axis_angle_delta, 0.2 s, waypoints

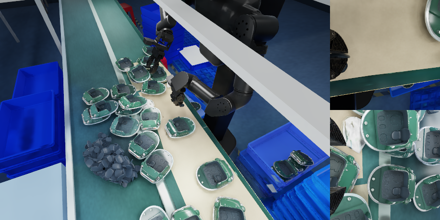R 244 -312 220, 51 0 -86, 0 -100 0, 63. L 129 -63 74, -28 -34 -90, -96 9 27, 5. Camera 544 676 952, -26 -61 -75, -92 39 0

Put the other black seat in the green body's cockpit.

right position: 0.0 0.0 0.0; rotation: 0.79 -0.28 0.55 0.1; gripper: 6.4
left position: 0.0 -0.1 1.4; rotation: -0.51 -0.58 -0.63 0.4; gripper: 0.0
